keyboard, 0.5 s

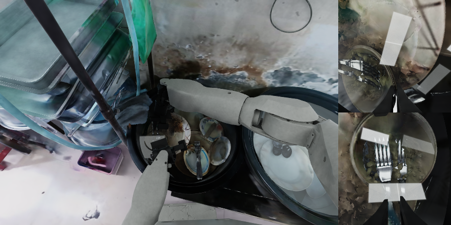R -59 739 336, -21 88 -43, -96 -26 -7, 14. L -35 740 224, -9 92 38, 31 39 -87, 4. Base. Head -3 60. Camera 1511, 0 87 49, 100 0 0

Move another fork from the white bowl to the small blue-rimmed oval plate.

R> d1 x14 L> x2
